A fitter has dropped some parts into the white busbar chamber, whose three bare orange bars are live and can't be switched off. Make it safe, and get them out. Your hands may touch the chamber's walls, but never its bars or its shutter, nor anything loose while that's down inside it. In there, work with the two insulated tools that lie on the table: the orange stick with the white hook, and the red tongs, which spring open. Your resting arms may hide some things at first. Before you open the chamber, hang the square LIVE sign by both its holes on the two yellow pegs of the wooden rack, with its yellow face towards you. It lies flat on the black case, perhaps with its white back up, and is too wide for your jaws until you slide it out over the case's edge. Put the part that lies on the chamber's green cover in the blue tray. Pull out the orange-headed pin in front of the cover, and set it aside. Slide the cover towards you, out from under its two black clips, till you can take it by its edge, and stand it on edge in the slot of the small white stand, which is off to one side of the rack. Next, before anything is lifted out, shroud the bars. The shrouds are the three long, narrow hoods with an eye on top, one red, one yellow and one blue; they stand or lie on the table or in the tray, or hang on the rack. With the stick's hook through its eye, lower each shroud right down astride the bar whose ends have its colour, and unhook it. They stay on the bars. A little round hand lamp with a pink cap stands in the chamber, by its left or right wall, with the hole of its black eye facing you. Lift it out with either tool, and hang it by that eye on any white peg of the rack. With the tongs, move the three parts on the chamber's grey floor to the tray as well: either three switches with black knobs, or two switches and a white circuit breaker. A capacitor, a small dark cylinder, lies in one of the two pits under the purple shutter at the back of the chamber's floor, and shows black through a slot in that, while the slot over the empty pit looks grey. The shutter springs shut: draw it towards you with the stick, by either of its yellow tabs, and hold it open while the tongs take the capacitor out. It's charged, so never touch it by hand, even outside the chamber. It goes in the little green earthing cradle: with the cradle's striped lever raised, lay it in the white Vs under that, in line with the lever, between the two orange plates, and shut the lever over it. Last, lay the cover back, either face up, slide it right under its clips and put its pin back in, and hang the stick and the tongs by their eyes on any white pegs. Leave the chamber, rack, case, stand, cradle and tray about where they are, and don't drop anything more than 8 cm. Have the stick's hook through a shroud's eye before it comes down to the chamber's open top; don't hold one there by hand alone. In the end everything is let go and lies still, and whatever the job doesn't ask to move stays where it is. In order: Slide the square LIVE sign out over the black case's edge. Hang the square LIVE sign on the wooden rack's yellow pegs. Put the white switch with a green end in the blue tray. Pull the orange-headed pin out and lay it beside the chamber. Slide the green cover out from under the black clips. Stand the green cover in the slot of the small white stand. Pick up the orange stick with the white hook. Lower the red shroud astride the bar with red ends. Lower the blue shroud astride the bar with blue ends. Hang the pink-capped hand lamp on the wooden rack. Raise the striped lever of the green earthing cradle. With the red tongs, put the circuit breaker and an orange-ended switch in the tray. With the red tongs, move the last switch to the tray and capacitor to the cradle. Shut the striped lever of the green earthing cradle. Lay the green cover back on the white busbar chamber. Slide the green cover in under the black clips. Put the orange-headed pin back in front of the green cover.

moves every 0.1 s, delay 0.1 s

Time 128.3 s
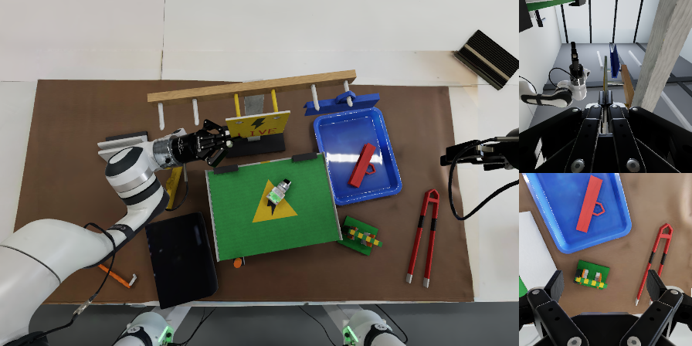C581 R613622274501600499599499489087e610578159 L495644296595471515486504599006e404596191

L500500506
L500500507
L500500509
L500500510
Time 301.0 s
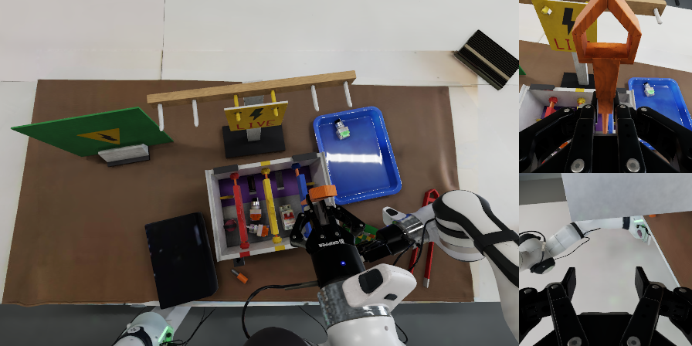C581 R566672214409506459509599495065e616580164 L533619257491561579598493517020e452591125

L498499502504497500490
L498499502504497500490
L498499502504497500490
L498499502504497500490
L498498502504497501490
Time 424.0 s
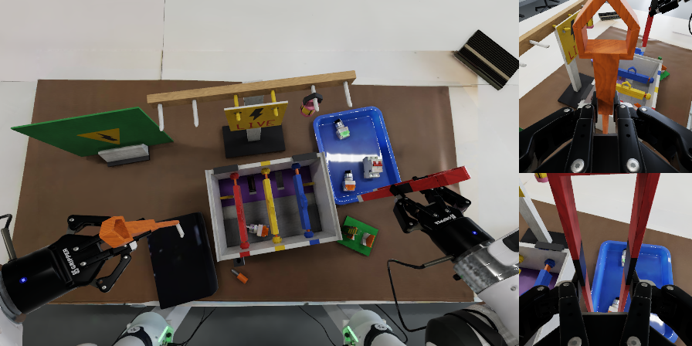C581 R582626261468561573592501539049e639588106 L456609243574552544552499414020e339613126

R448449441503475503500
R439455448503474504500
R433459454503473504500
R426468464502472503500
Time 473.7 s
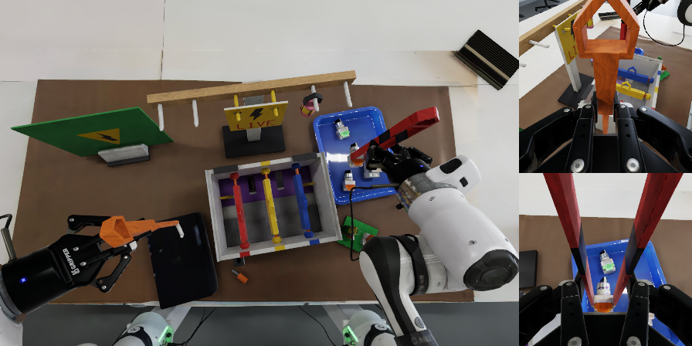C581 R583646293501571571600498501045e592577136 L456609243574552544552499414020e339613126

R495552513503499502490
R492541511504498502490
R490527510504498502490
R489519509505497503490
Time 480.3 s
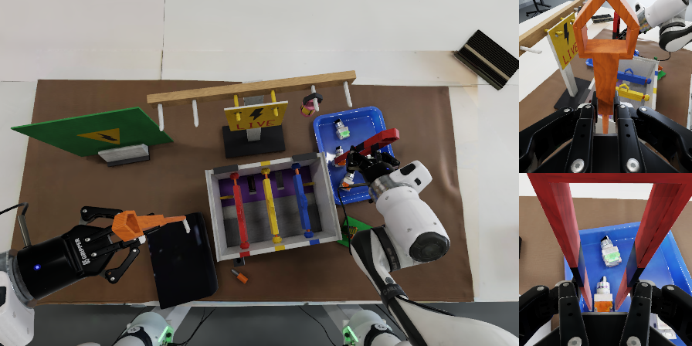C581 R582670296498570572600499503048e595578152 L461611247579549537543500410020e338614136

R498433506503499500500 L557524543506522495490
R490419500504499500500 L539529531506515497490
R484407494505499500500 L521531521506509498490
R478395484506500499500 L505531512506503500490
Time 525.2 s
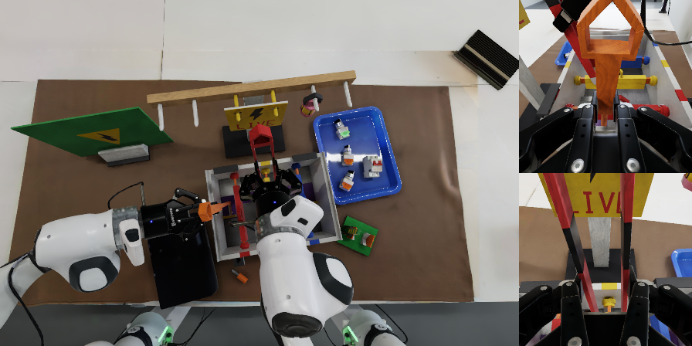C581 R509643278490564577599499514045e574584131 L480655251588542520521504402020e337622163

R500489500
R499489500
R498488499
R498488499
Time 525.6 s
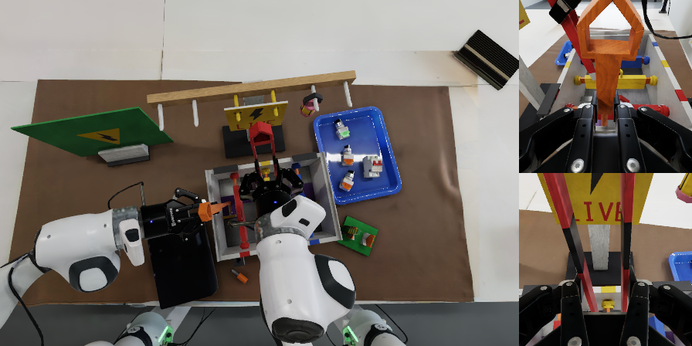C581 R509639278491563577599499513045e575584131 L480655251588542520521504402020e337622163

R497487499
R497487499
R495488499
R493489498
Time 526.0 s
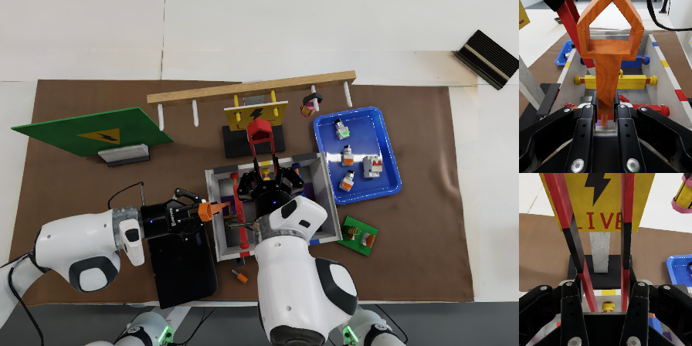C581 R509635278491563577599498513045e575584130 L480655251588542520521504402020e337622163

R489492497
R486496497
R484499496497499501500
R483501496
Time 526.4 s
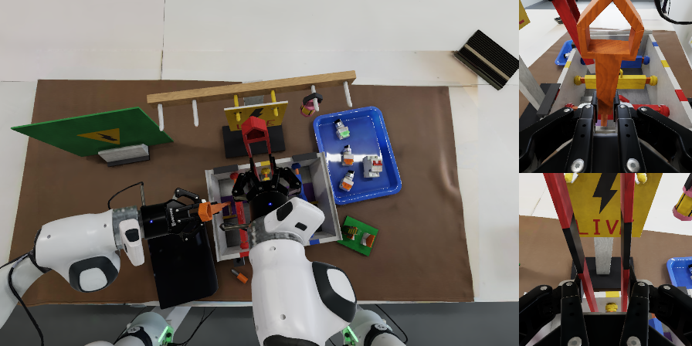C581 R506632277491563577599498513045e575584130 L480655251588542520521504402020e337622163

R483501498
R484501500
R485501501
R487501502499501503500
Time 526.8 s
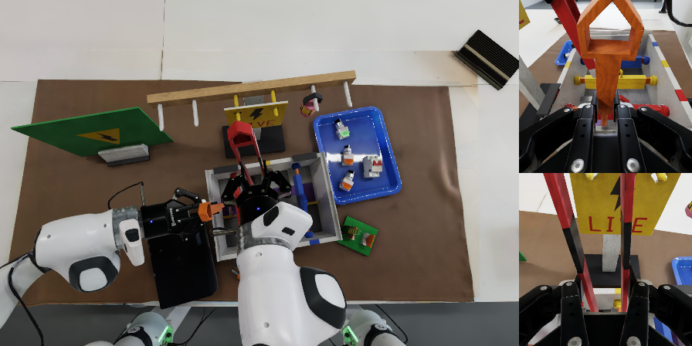C581 R501631275491563577599496515045e574584130 L480655251588542520521504402020e337622163

R491501502499501503500
R495501503499502503500
R498501504499502503500
R499501504499502503500
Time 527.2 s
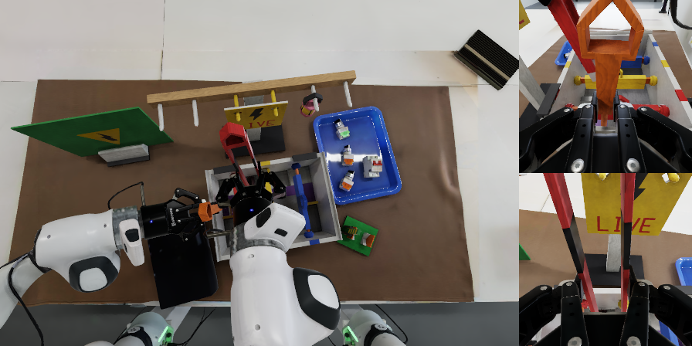C581 R499631274490564577599496516045e574584131 L480655251588542520521504402020e337622163

R499501504499502503500
R499501504499502503500
R498501503499502502500
R498500502
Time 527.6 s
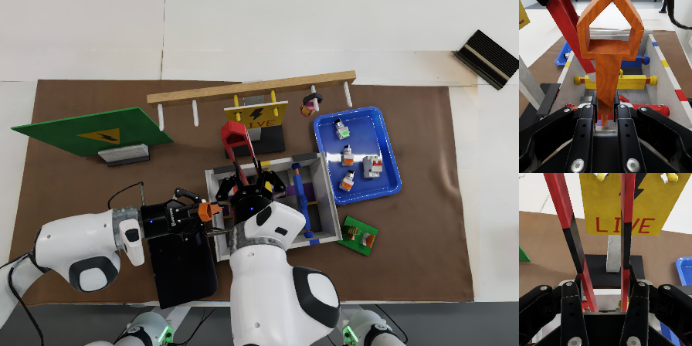C581 R499632275490564577599497515045e573584131 L480655251588542520521504402020e337622163

hold
hold
hold
hold
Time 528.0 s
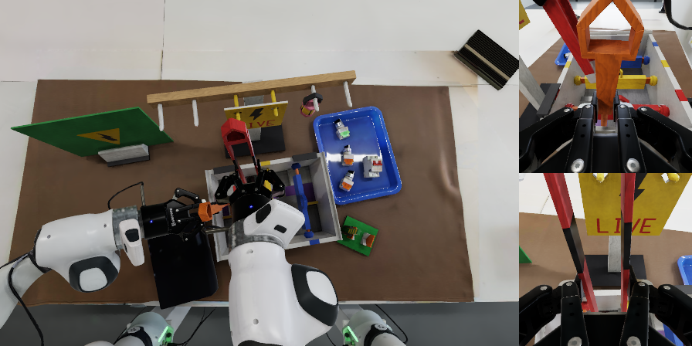C581 R498631275490564576599499514045e573585132 L480655251588542520521504402020e337622163

hold
hold
R501500499500500500460
R501500499500500500460
R501500499500500500460
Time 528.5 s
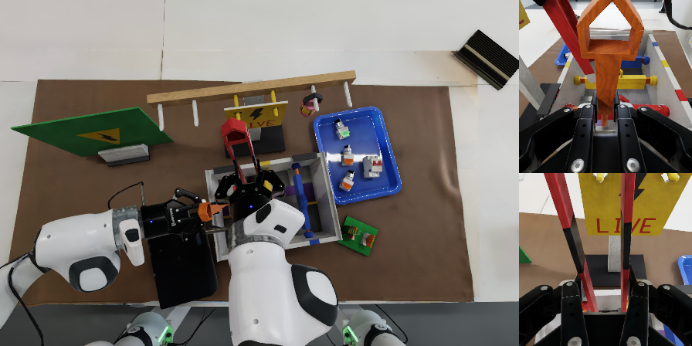C581 R498631275490564576599499514040e573585132 L480655251588542520521504402020e337622163

R501500499500500500464
R501500499500500500464
R501500499500500500464
hold
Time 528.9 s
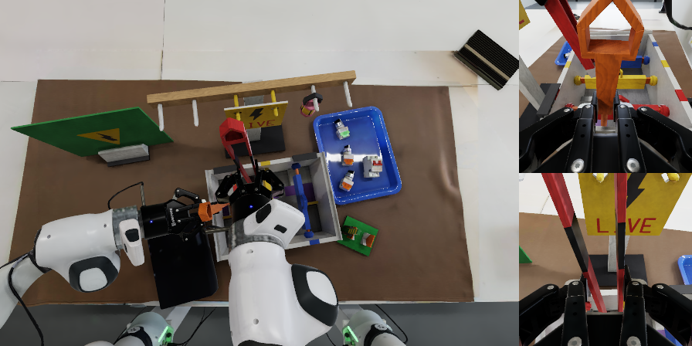C581 R498631275490564576599499514036e573585132 L480655251588542520521504402020e337622163

hold
hold
hold
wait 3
R500502500
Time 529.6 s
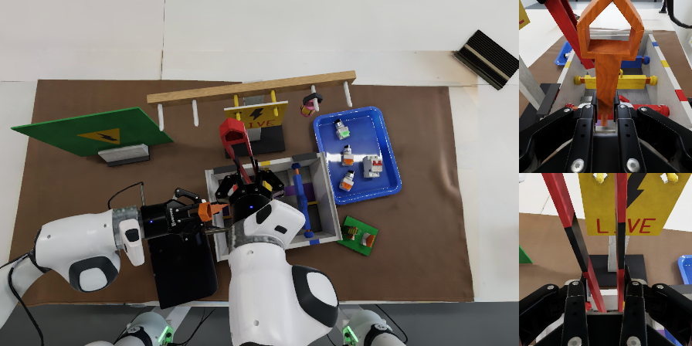C581 R498631275490564576599499514036e573584131 L480655251588542520521504402020e337622163

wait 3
R500501500503499500514
R500501499506499501511
R501500499510498502511
R503500499512499502508
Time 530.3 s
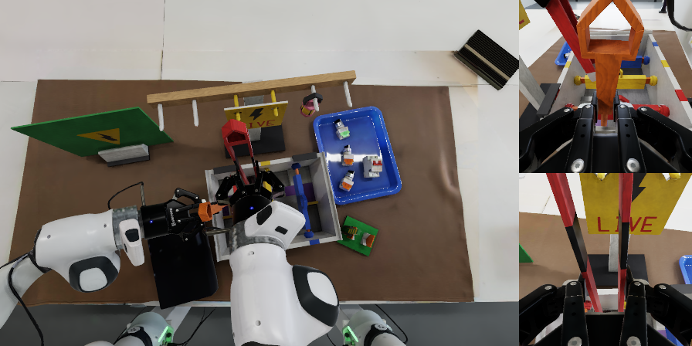C581 R498632275489563577599500515043e573585131 L480655251588542520521504402020e337622163

R504500499514500502500
R504499498514501501500
R504499498514501501500
R504498498514501501500
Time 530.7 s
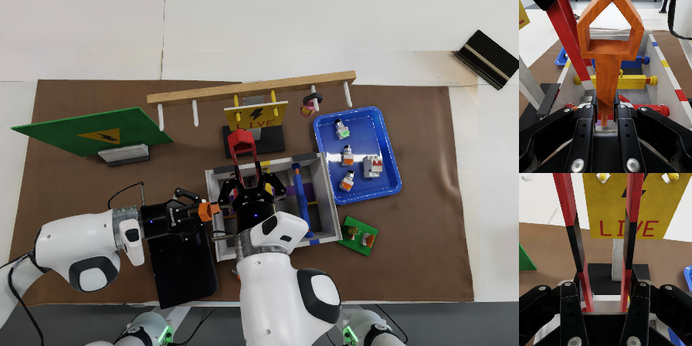C581 R498633275485555582598501517047e570587126 L480655251588542520521504402020e337622163

R504498498513501501500
R504498498511501501500
R504498499509501501500
R503498500508501501500
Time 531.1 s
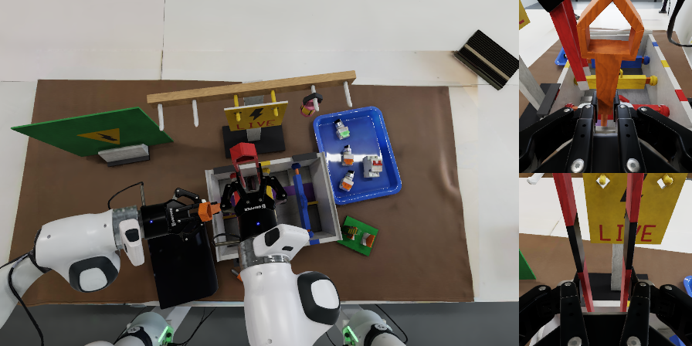C581 R499633274484546587598500518047e565591121 L480655251588542520521504402020e337622163

R502498501506501501500
R501498501505501501500
R501498502504501501500
R500498502503501500500
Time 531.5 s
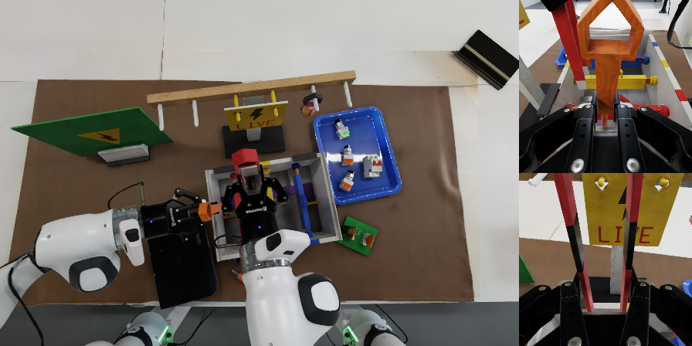C581 R499633273484543589598500518047e564592119 L480655251588542520521504402020e337622163

R501499502
hold
hold
hold
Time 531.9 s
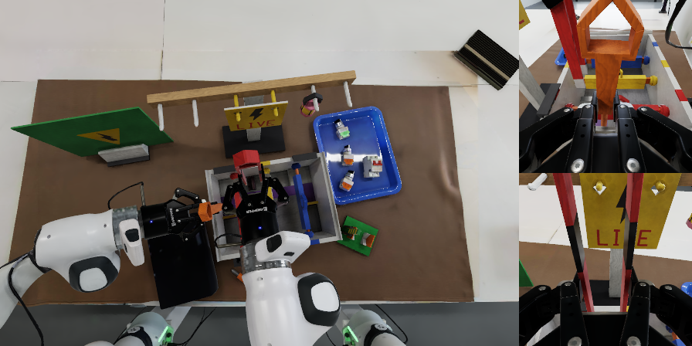C581 R500632274485541590599500517047e562594119 L480655251588542520521504402020e337622163

R498501500
R498501500
R498501500
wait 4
R499502501500500502500
R499505502499500503500
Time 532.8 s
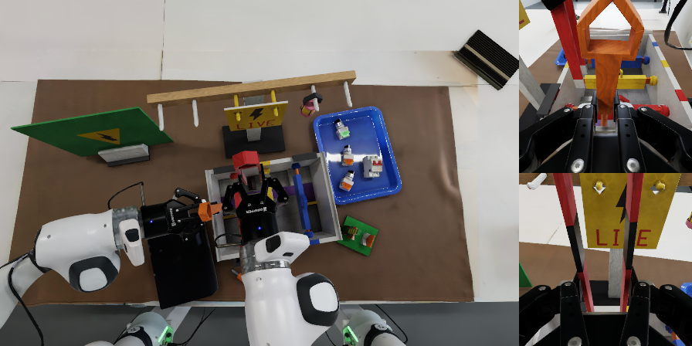C581 R500632274485541590599500517047e561594118 L480655251588542520521504402020e337622163

R499508503499501503500
R500510503499501503500
R500511502
R500511501
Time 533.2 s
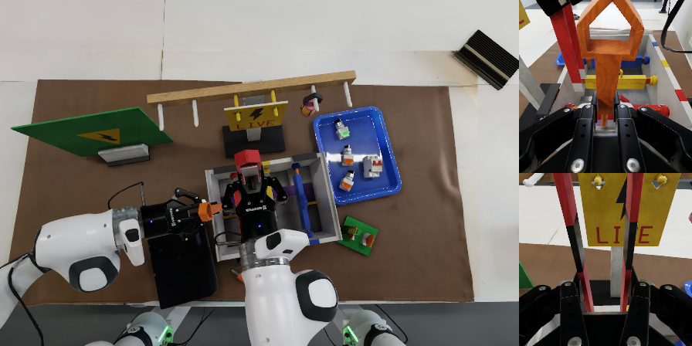C581 R499635275485541590599502516047e561595119 L480655251588542520521504402020e337622163

R501511501
R501511500
R501511500
R501511500
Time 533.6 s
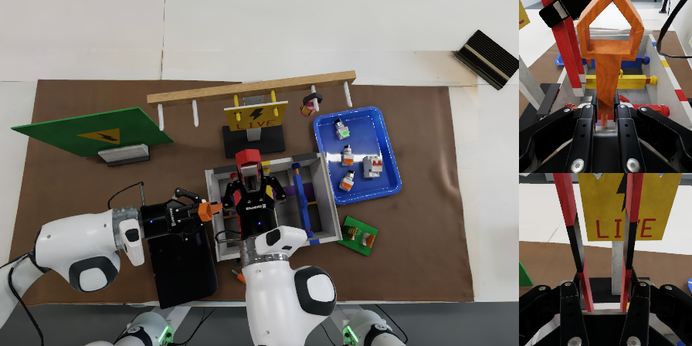C581 R499638275484542589599503516047e560595121 L480655251588542520521504402020e337622163

R501511500
R501510500
R501511499
R501512499
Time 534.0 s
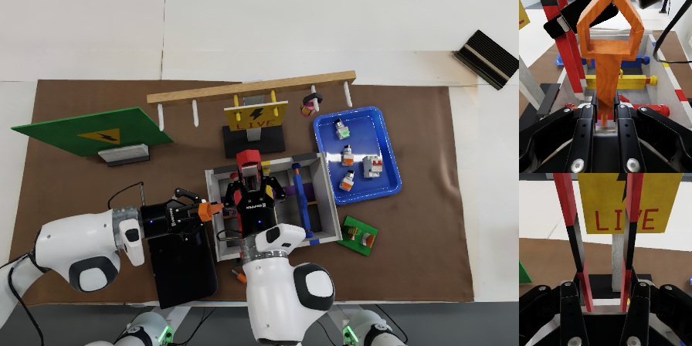C581 R499643276484542589599504516047e558596121 L480655251588542520521504402020e337622163

R501513499
R501513499
R500513500
R500513500
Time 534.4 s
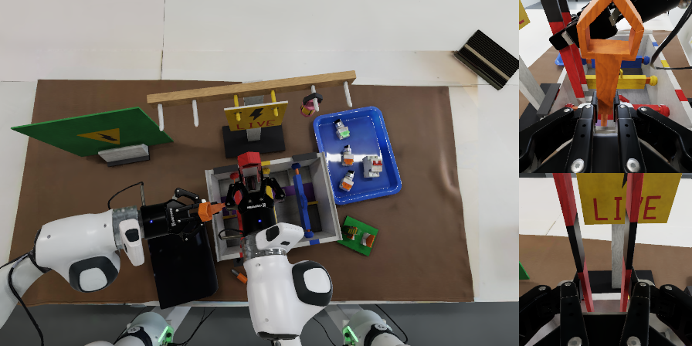C581 R500647276484543589599504516047e556598122 L480655251588542520521504402020e337622163

R499512500
R499512499
R499511499
R499511499
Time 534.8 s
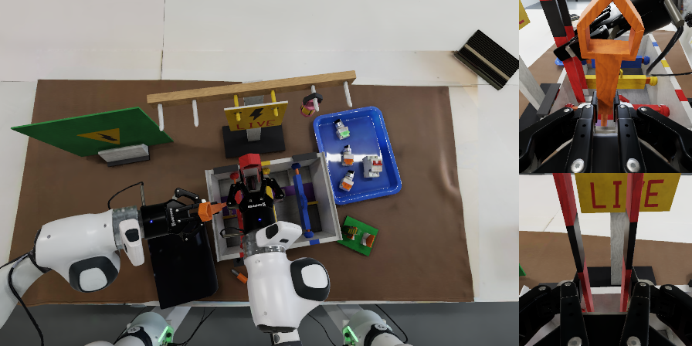C581 R500653276484543589599503516047e553600122 L480655251588542520521504402020e337622163

R498510499
R498508499
R497506498
R497505498
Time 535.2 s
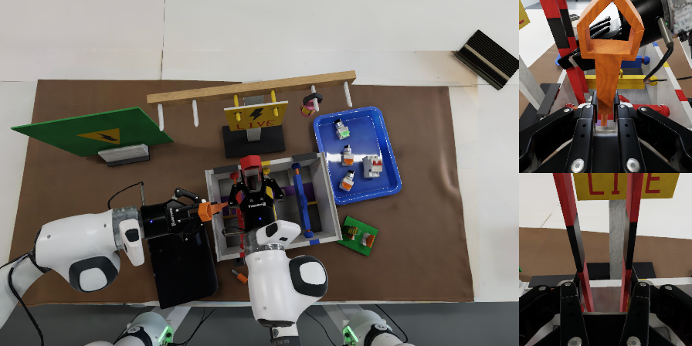C581 R500658276485543589599503515047e551602123 L480655251588542520521504402020e337622163

R496504498
R496503498
R496500498
R496497498
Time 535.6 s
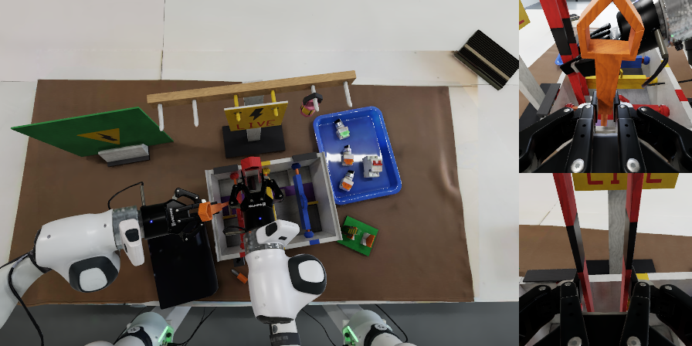C581 R500660276485543589599503515047e550604123 L480655251588542520521504402020e337622163

R496494497
R495493497
R496494497
R497496497
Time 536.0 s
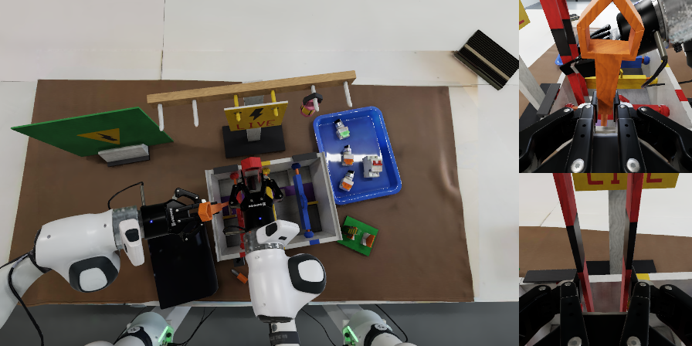C581 R500660276485542590599504515047e549605123 L480655251588542520521504402020e337622163

R497497497
R498497497
R500497498
R501498500
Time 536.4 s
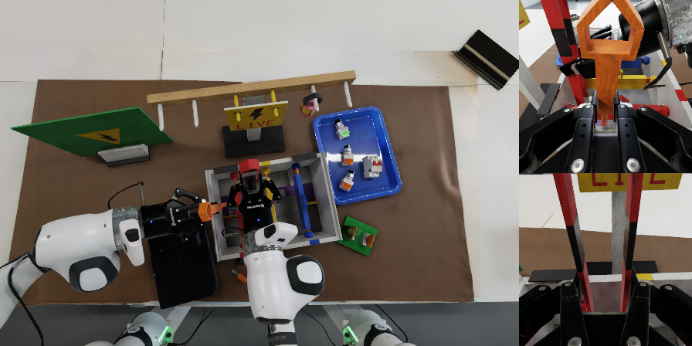C581 R499660276484541590599504516047e549605122 L480655251588542520521504402020e337622163

R502499500
R503500501
R502501500
R502501500
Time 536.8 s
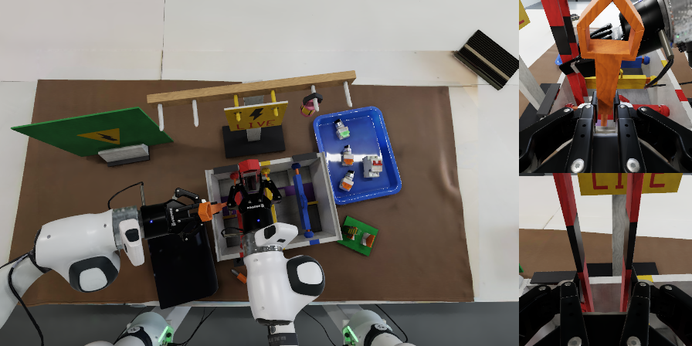C581 R499659276484540590599504516047e549605122 L480655251588542520521504402020e337622163

R501502500
R501502500
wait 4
R500502499
R500504499
R500506499
R499507500
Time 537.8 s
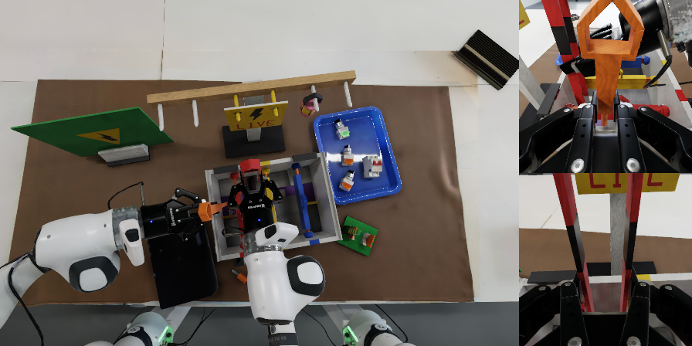C581 R500660276485541590599504515047e549605122 L480655251588542520521504402020e337622163

R498507500
R498507501
R498507502
R498507502
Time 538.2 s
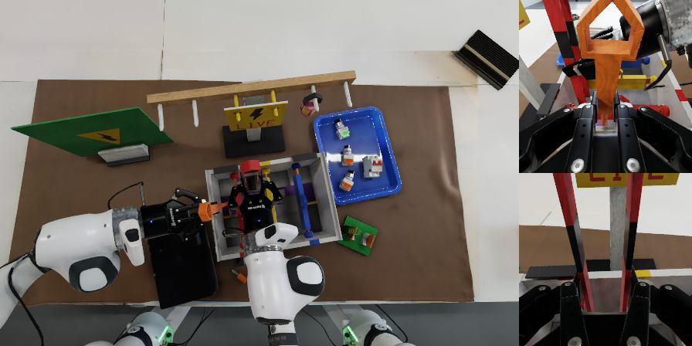C581 R500661275485542590599503515047e549605122 L480655251588542520521504402020e337622163

R498506503
R498506504
R498507504
R498508505
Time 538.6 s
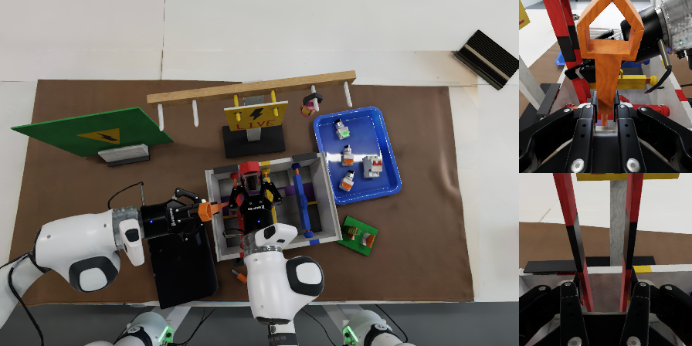C581 R500663275485542589599502515047e548606122 L480655251588542520521504402020e337622163

R498508505
R498508505502500503500
R497508505502500503500
R497508505502500503500
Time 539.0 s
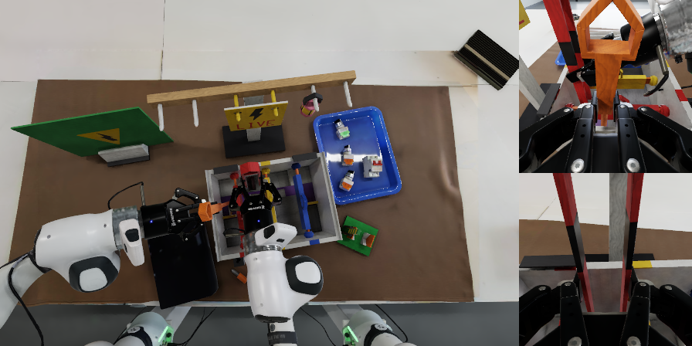C581 R500665275486543589599502515047e548607122 L480655251588542520521504402020e337622163

R497508505502500502500
R497508505502499502500
R496508505502499503500
R496508505502499503500
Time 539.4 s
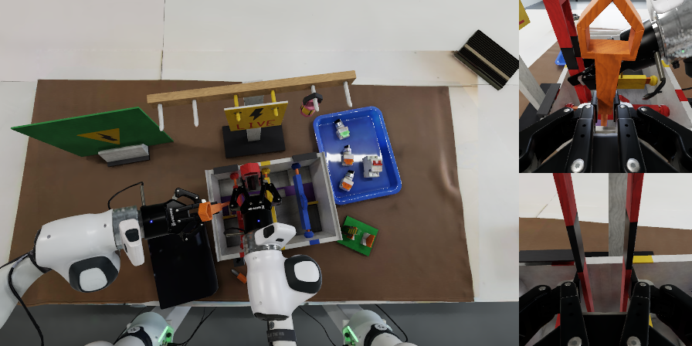C581 R500668275486543589599502515047e546608122 L480655251588542520521504402020e337622163

R497505505502499503500
R497503505502500503500
R497501504502500503460
R496500504501499502460
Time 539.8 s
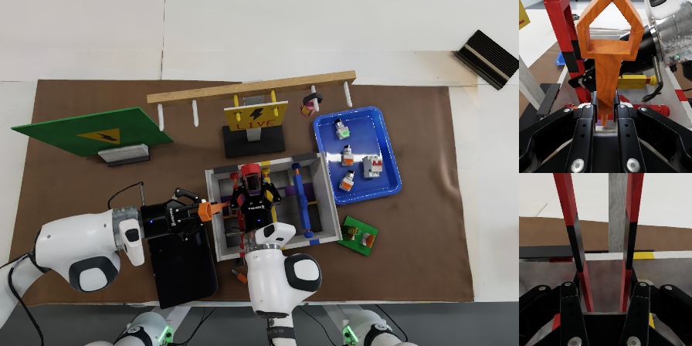C581 R500669275486542590599502515047e545610122 L480655251588542520521504402020e337622163

R496500504501499502460
R496501504501499502460
R496501504501499502460
R496500503501500502460
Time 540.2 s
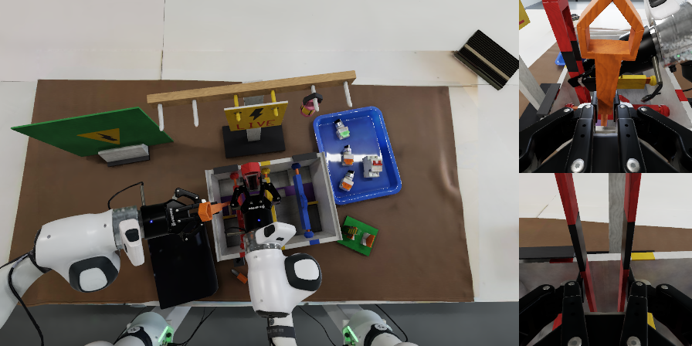C581 R500669275485542590599503515042e545610122 L480655251588542520521504402020e337622163

R497500502
R496500501
R496500500
R497500500
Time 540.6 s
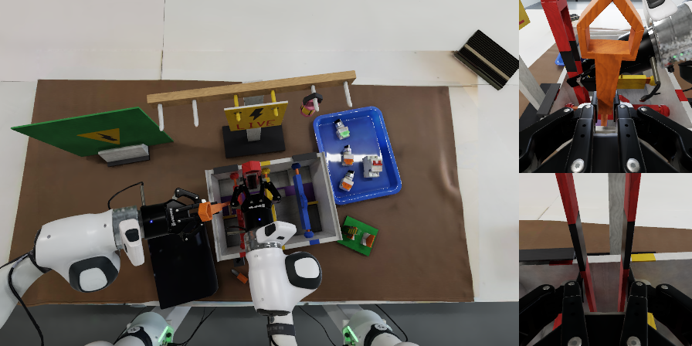C581 R500669276485541590599504515042e544611123 L480655251588542520521504402020e337622163

hold
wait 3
R500497500
R500495499
R501493498
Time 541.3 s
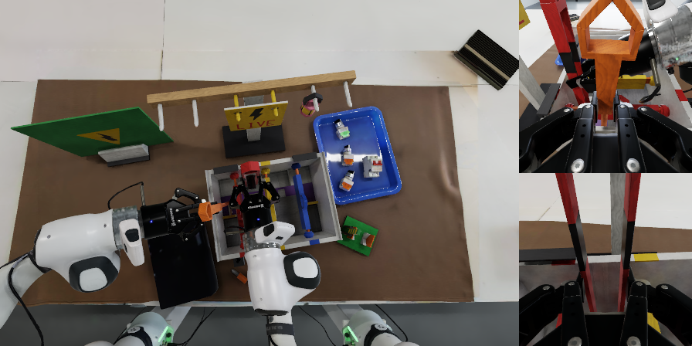C581 R499669276484540590599504515042e544611123 L480655251588542520521504402020e337622163

R502491498
R503489497
R504486497
R504484496
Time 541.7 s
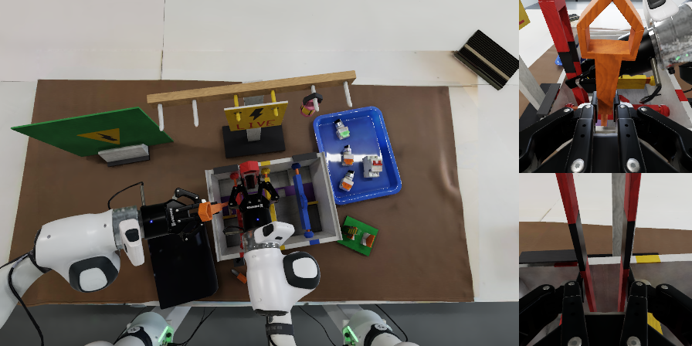C581 R499668276484540590599504515042e544611123 L480655251588542520521504402020e337622163

R504482496
R504481495
R504481495
R505482495
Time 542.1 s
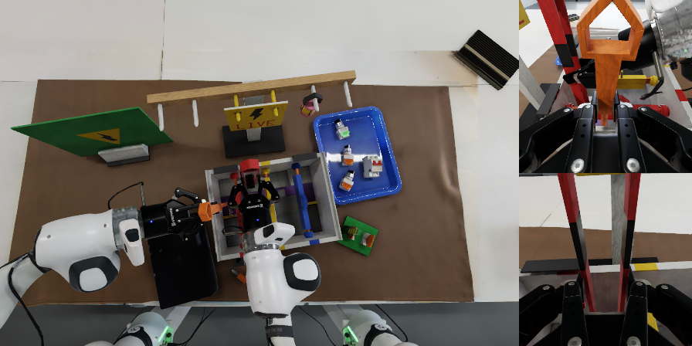C581 R499665276485539591599505515042e545611122 L480655251588542520521504402020e337622163

R505483495
R506483495498499498490
R506483495497499498490
R506483494497498498490
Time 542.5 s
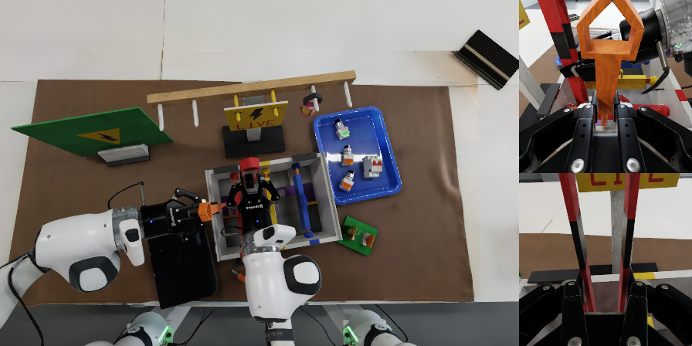C581 R499660276485537592599505514042e546610120 L480655251588542520521504402020e337622163

R506482493496498498490
R507482492496498498490
R508483492495498497490
R508484491494498497490
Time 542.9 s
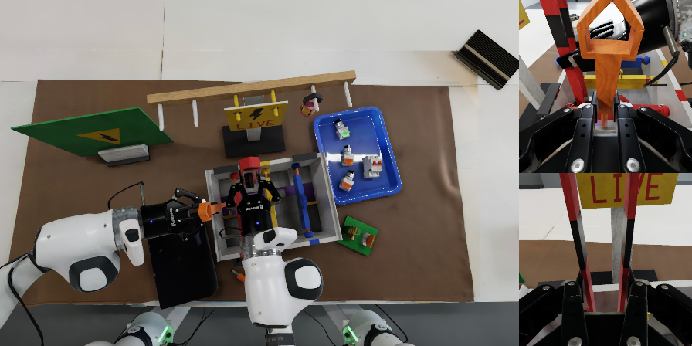C581 R499655276485535593599506514042e547609118 L480655251588542520521504402020e337622163

R508486491494498497490
R508487491493498498490
R508488492493497497490
R509488493493497497490
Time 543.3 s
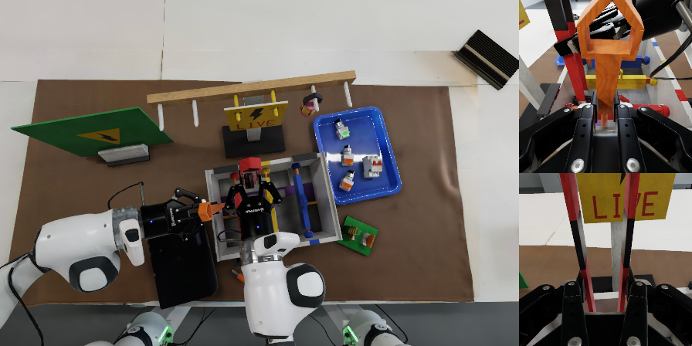C581 R499647274486534593599506513042e550606116 L480655251588542520521504402020e337622163

R509488494493497497490
R508488495493497497490
R508488495493498497490
R508488495493498497490
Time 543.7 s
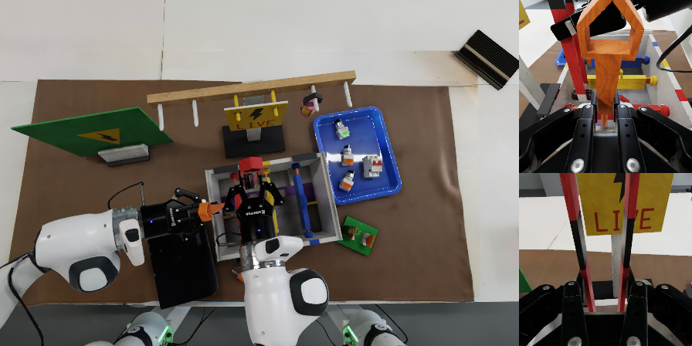C581 R499642273485534593599506513042e552604115 L480655251588542520521504402020e337622163

R508488496493497496490
R509488497493497496490
R509489498493497496490
R510486497493497496490
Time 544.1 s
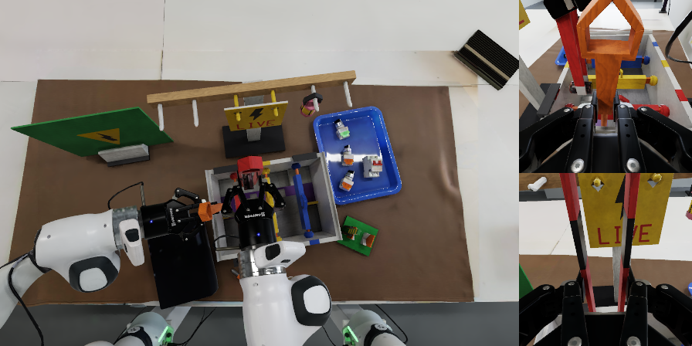C581 R499634272485534593599506513042e555602113 L480655251588542520521504402020e337622163

R510483496492497496490
R511477495492497496490
R511474494492497496490
R513471494492497496490
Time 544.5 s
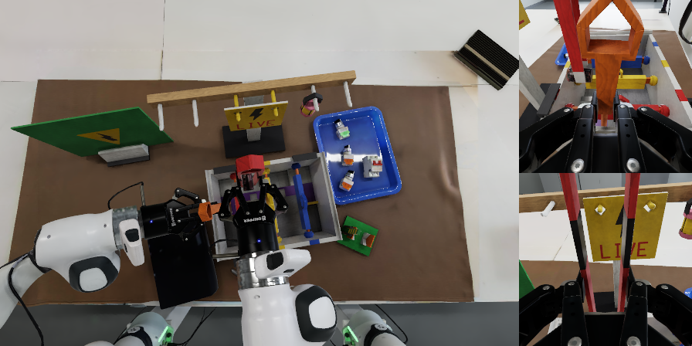C581 R499623270485533593599507513042e560598112 L480655251588542520521504402020e337622163

R515471495492496496490
R522469495492494495490
R528470496492492495490
R542484493491489495490
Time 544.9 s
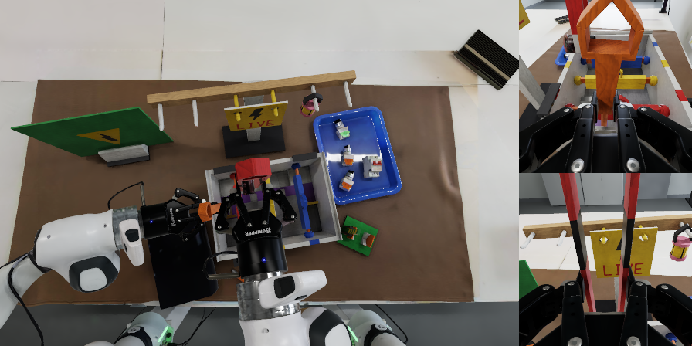C581 R501606266484531594599507515042e568594108 L480655251588542520521504402020e337622163

R552501492490487494490
R561524490489485494490 L499500507
R563542488489483493490 L498499513502500500490
R560553487490482493490 L497499519503500500490
